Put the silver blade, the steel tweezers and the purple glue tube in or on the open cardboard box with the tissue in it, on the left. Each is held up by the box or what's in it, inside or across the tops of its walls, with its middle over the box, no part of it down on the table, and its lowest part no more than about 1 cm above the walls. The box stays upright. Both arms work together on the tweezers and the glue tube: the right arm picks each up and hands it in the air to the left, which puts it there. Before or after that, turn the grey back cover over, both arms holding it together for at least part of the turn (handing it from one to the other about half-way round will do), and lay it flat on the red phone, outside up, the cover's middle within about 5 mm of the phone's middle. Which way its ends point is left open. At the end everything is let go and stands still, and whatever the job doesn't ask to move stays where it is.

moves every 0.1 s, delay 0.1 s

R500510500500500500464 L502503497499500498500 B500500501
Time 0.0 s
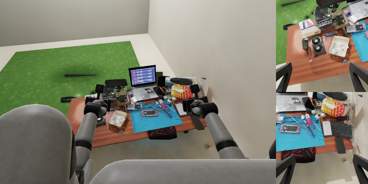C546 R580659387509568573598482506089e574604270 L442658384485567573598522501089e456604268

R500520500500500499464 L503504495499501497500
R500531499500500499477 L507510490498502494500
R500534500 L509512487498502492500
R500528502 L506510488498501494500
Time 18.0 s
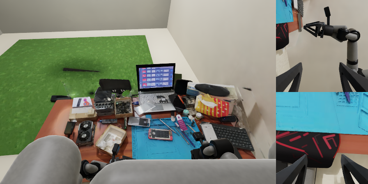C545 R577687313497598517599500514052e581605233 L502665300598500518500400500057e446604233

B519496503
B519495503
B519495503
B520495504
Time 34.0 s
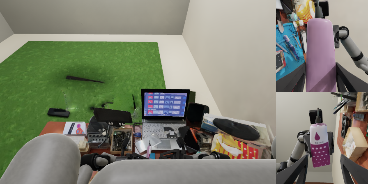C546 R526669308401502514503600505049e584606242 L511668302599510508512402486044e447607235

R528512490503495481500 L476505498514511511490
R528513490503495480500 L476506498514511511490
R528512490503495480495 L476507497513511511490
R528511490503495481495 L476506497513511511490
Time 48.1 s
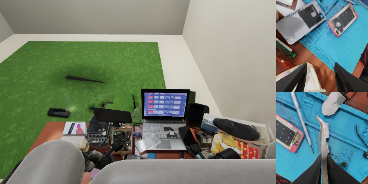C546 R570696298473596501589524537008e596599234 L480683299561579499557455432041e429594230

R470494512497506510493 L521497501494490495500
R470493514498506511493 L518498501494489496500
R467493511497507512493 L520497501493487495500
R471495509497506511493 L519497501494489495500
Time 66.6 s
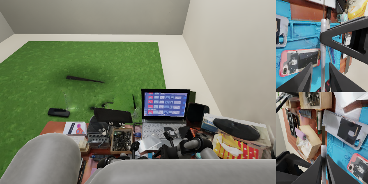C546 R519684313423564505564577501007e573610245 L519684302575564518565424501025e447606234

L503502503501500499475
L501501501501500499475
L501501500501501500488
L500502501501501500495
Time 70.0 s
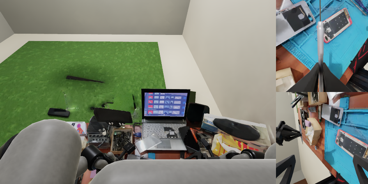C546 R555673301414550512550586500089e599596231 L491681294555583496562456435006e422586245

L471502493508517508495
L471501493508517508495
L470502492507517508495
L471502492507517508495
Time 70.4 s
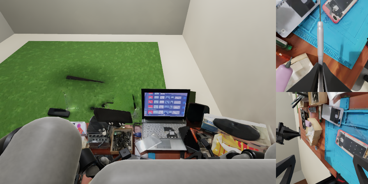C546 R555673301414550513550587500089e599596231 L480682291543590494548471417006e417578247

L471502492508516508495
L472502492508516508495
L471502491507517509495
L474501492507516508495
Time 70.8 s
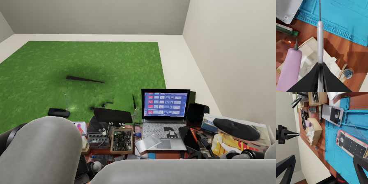C546 R555673301414550513550587500089e599596231 L468683287531595496530486406006e413571248

L483501495504510505495
L486503496503508504495
L488504496504508503495
L487505495503507503495
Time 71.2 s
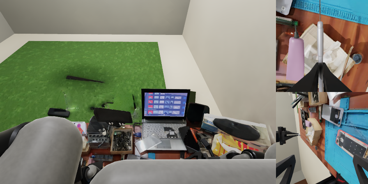C546 R555673301414550513550587500089e599596231 L462683286524597498516494401006e412567248

L489505496502505503495
L492506494501504503495
L493506494501504502495
L492507494501504502495
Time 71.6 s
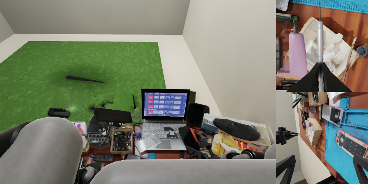C546 R555673301414550513550587500089e599596231 L458684286521598500509498400006e411566248

L493506495501503502495
L495507496
L497508496501502501495
L498506497
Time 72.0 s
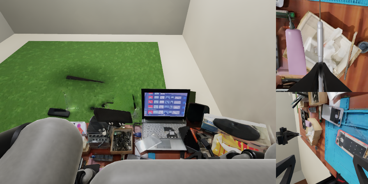C546 R555673301414550513550587500089e599596231 L456686285518598500505499400006e411566248

L501503498
L502502499
L501502499
L501502499
L501502499
L500502499
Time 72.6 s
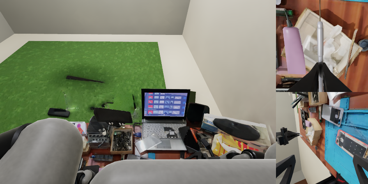C546 R555673301414550513550587500089e599596231 L455687284518598501504500400006e411567247

L500502499
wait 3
L500507500
L501512499
L502521499
L504527500
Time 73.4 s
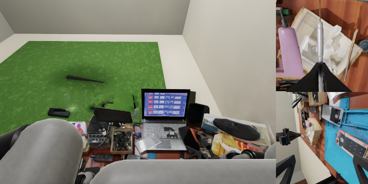C546 R555673301414550513550587500089e599596231 L455690283517598501504500400006e413570246

L503528501
L505526501
L503520502
L502513502
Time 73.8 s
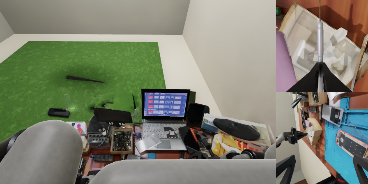C546 R555673301414550513550587500089e599596231 L456701283517598501504500400006e417578244

L501507502
L499504502
L499502502
L498502502
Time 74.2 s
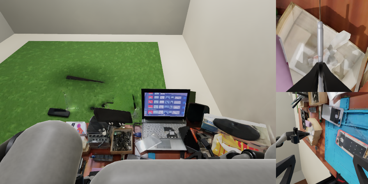C546 R555673301414550513550587500089e599596231 L457703283518598501504500400006e418581244

L498502501499500500521
L499502501499500500521
L499501501500500500517
hold
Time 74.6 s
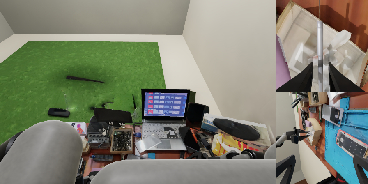C546 R555673301414550513550587500089e599596231 L456704283518598500504500400025e419581244

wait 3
L500497501
L500493501
L501484501500500500505
L500478500500500501505
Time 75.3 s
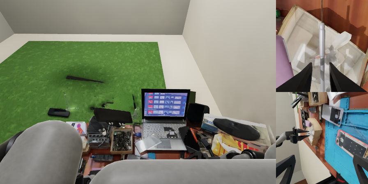C546 R555673301414550513550587500089e599596231 L457701284519598501504500400027e418580244

L505475504500501501518
L509474510500502501516
L518479519500503502523
L523486522500504502516
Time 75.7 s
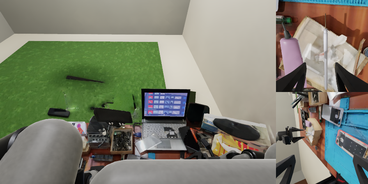C546 R555673301414550513550587500089e599596231 L460692286517599500502500400048e415575246

L520492517500503501509
L524495518500503500516
L525499521500504502515
L531499526501504501508
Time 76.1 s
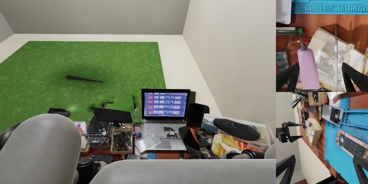C546 R555673301414550513550587500089e599596231 L467689293514599499496499400070e417578249

L530500526501504501516
L529500525501504502515
L529500525500504501509
L531501526500504501500
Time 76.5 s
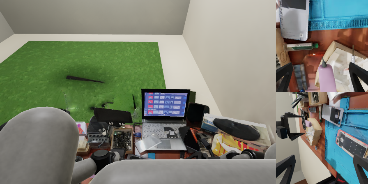C546 R555673301414550513550587500089e599596231 L479689303512599499490500400088e424586253

L528502526501504502500
L524501520501503501500
L519505516500503501500
L515508513
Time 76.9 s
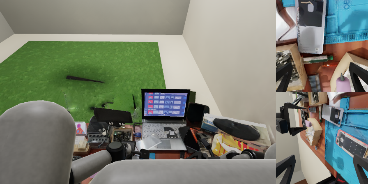C546 R555673301414550513550587500089e599596231 L489689312510599499485500401089e432591259

L512507509500502500500
L510508505
L504511503
L502512502
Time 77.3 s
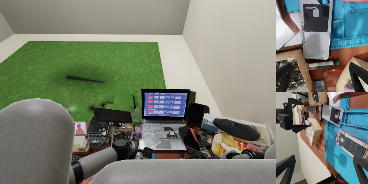C546 R555673301414550513550587500089e599596231 L492693314510600497483499401089e436594262

L503507502
L501506503
L501508501
L501509500
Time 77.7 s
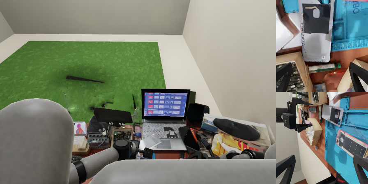C546 R555673301414550513550587500089e599596231 L493695315509600497483499401089e438595262

L501506499
L501505500
L500506501
L500505500
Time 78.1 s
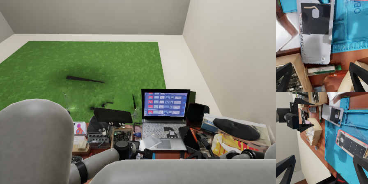C546 R555673301414550513550587500089e599596231 L493697315510600497483499401089e439596262

L501502500
hold
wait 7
L500504501500501503500
L501506501501501505500
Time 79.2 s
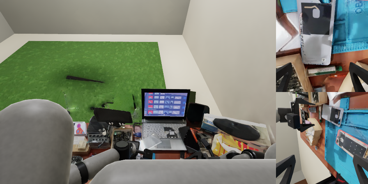C546 R555673301414550513550587500089e599596231 L493698315509600498483500401089e440597263

L502511502501501508500
L502515504502501511500
L503520506502501511500
L505522506502501510500
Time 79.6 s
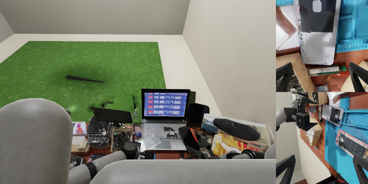C546 R555673301414550513550587500089e599596231 L492704316496600501481500402089e447599265

L503522504501501507500
L504521502500501504500
L504517501
L502513501
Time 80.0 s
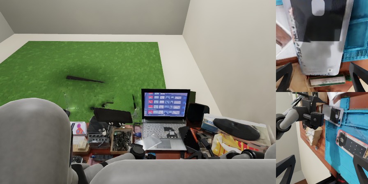C546 R555673301414550513550587500089e599596231 L493712317486599502480499402089e457602268

L502508500
L500506499
L500503499
L500502499
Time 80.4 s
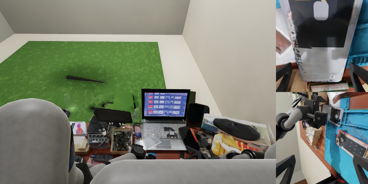C546 R555673301414550513550587500089e599596231 L493715318486599502480499402089e460603269

L500502499500500500475
L500502498500500500475
L500502498500500500487
L500502499500499500494
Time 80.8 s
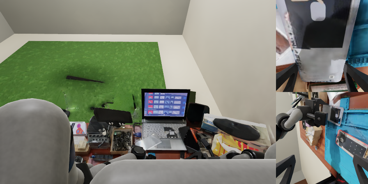C546 R555673301414550513550587500089e599596231 L493715318486599502480500402071e460603269

L500502499500499500494
L500502499500500500494
R499501500500501501500 L500499498500500500504
R498501500 L500496497
R496500501500500503500 L500487496
R495499502500500504500 L499481495
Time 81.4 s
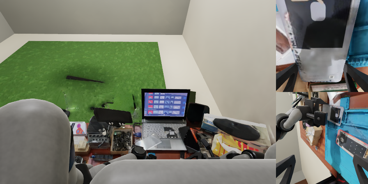C546 R555673301414549513549587500089e599596231 L494713318487599503480501402071e459603268

R492499501500500505500 L498476492497499499500
R491497504501500506500 L496472494497497498500
R490497504501500507500 L497473496495494497500
R491498504500501507500 L499477494493493496500
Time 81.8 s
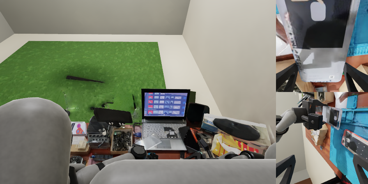C546 R552672301410542513543591500089e599597232 L495703315490600500483498401071e451600267

R490497504500501507500 L502482493490491493500
R490497504501500507500 L503486494489489491500
R489497505501500507500 L502489495488488491500
R490498505500500506500 L504490493487488491500
